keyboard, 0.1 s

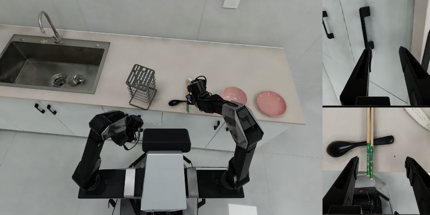R 197 867 528, 1 79 61, 100 4 -7, 57. L -168 1007 464, -15 63 76, 15 -74 65, 34. Camera 988, 2 88 48, 100 -2 0

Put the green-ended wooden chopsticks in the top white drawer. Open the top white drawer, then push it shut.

R> a2 f4 w3 k1 x2 L> d1 f7 w1
